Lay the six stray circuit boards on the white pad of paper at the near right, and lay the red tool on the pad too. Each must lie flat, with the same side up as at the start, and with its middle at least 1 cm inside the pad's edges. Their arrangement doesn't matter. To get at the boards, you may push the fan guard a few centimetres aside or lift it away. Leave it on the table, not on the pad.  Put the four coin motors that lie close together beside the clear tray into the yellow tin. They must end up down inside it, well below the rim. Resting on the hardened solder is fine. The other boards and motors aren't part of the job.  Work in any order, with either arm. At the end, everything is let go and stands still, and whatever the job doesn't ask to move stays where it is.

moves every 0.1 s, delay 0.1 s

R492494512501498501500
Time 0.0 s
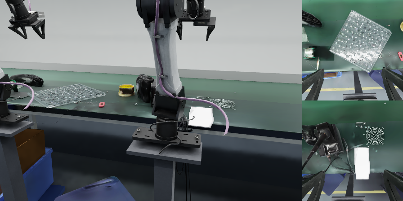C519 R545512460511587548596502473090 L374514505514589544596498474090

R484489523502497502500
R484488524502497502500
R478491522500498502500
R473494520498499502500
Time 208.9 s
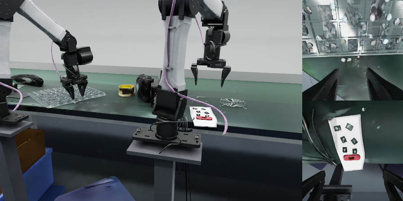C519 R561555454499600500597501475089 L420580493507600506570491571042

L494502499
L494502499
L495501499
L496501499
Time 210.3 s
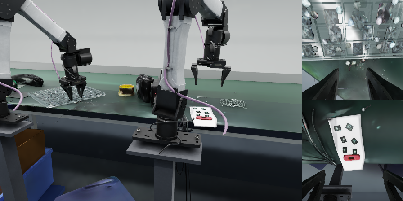C519 R561555454499600500597501475089 L417582492503600503571496571042

L499505500498499502500
L500504500
L501503501499500501500
L502502501
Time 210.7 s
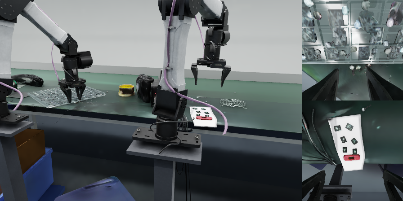C519 R561555454499600500597501475089 L416583491500600501570499571042

L502501502
L502499502
L503499502
L503499502
L503499502
L503498502
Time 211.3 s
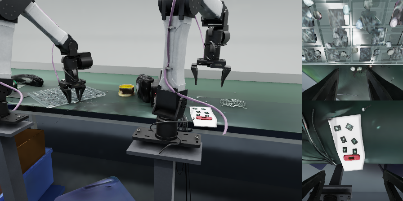C519 R561555454499600500597501475089 L416584491500600500570500571042

L503498503
L502498502
L501499501
hold
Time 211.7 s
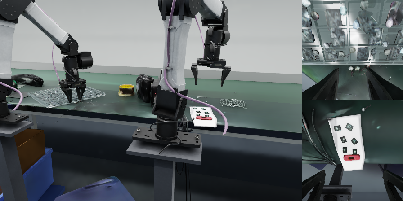C519 R561555454499600500597501475089 L417584491500600501570499571042

hold
L500500500500500500488
L500500500500500500488
L500500500500500500494
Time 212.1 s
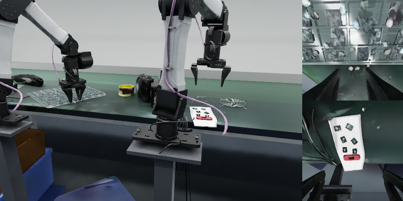C519 R561555454499600500597501475089 L417584491500600501570499571031

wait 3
L499503499499500501500
L499505498
L498507498498500502500
L498507498498500502500
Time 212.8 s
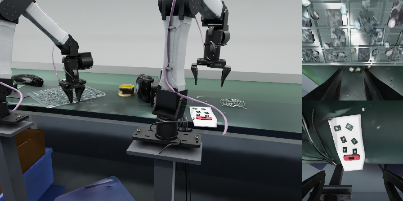C519 R561555454499600500597501475089 L416584491500600500570500571031

L497508497497500502500
L499505498
L499505498
L499505498
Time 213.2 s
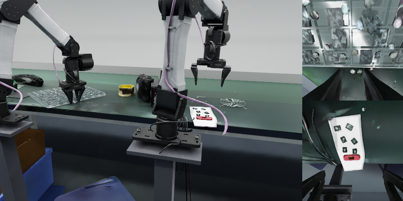C519 R561555454499600500597501475089 L416585491498600498570502571031

L499505498
L499505498
L499505498
L499505498
L499505498
L499505498499500500495
L499505498499500500495
L498505498499500501490
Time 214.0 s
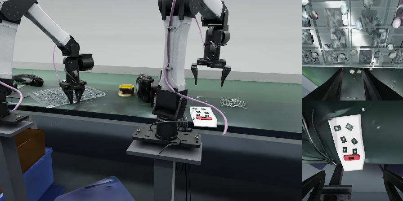C519 R561555454499600500597501475089 L416585491498600499570502571027

L497505497499500501490
L496504495498500501490
L495504494498500502491
L494504493497500502492
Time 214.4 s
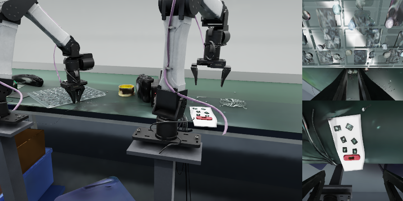C519 R561555454499600500597501475089 L417586492500600500570500571014

L493504492497500503493
L493504492497500503495
L493504492497500503495
L493504492497500503505
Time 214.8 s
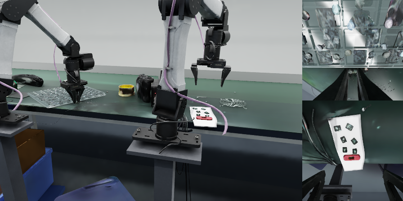C519 R561555454499600500597501475089 L417586492500600500570500571013

L493504493497500503500
L493504493497500502500
L493504492497500503500
L493504492497500503500
L493504492497500503500
L493504493497500503500
L493504493497500503500
L497493496500500500490
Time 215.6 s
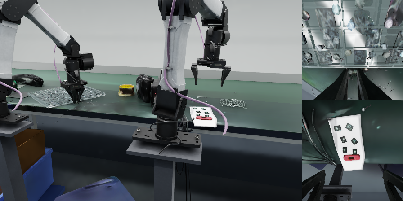C519 R561555454499600500597501475089 L417586492500600500570500571013

L500482500504500497490
L508470505505500495490
L516458510506500494490
L531447521508500491490
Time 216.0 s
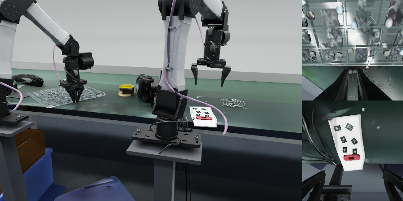C519 R561555454499600500597501475089 L417583492500600500570500571012

L543440529510500489490
L546449527510499489490
L543464523507499490490
L538479519504498493490
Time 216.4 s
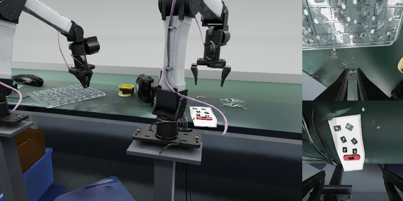C519 R561555454499600500597501475089 L430568502510599511570485569012

L526488512502498495490
L530488514504499494490
L535487518505499492490
L544487525507499490490
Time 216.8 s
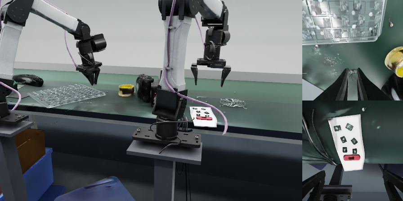C519 R561555454499600500597501475089 L437567506512598513570482569012

L536488520506499491490
L537487520506499491490
L540486523507499490490
L548486528508499489490
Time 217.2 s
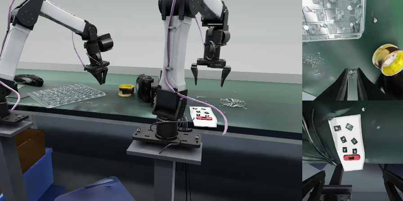C519 R561555454499600500597501475089 L447567512516597516569477569012

L538487521507499491490
L538487521507499490490
L539486522507499490490
L547486528508499489490
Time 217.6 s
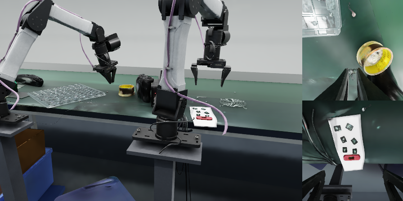C519 R561555454499600500597501475089 L458567519522595520567470568012

L539486522507499490490
L532496517506499492490
L526503514505499493490
L526507515505499494490
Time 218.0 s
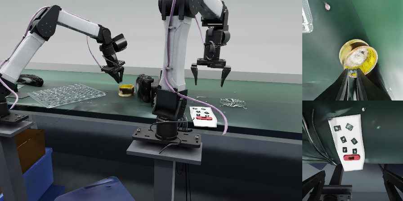C519 R561555454499600500597501475089 L466569523525594523566466567012

L526506515505499494490
L522497512505499494490
L518493511505499493490
L515491509506499493490
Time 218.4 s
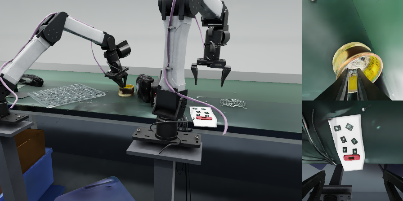C519 R561555454499600500597501475089 L470576525525594523566466567012

L513494508505500494490
L511498506504500495490
L509501504503500496490
L508504503503499496490
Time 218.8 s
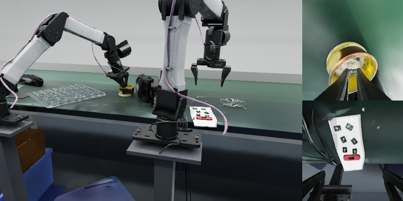C519 R561555454499600500597501475089 L471577527528593525565463566012

L507505503503499496490
L508502503503500496490
L508497504503500496490
L507496503502500497490
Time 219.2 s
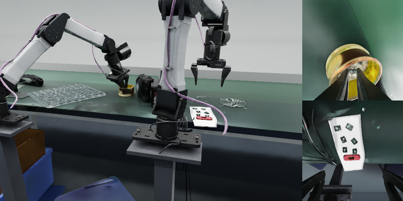C519 R561555454499600500597501475089 L471579527528592525565462566012

L506496503502499497490
L506496503502499497490
L506496503502500497490
L506496502502500498490
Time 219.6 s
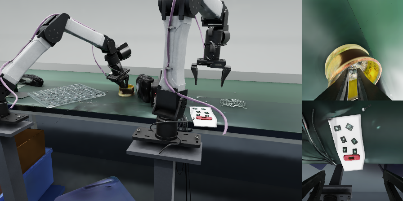C519 R561555454499600500597501475089 L472579527529592526564461566012

L505497501
L503498500
L502498500
hold
